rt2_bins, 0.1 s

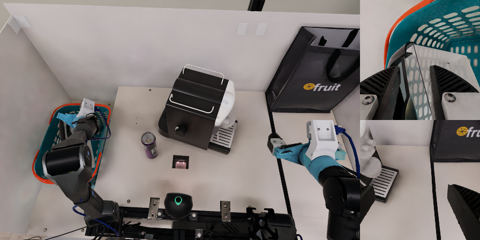R 206 -291 493, 79 -2 -62, 1 -100 5, 93. L 373 513 226, 43 62 -65, 3 -73 -68, 34. Camera -93 28 1072, 51 2 -86, 5 -100 1

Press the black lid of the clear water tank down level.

0 128 128 128 128 128 128 0 128 128 128 131 132 124 124
